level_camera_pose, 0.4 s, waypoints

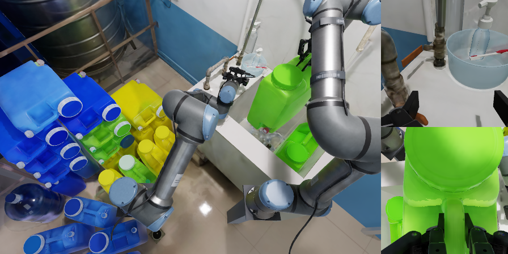R 450 663 626, -32 92 -24, -62 0 79, 23. L 277 994 881, 34 43 83, 92 0 -38, 88. Camera 1082, -1 89 47, 100 1 0
R613666407468592476438500579023 L569749470534543583592500462088

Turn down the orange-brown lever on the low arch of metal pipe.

R613666407468592476438500579000 L570752468535547581592500460087
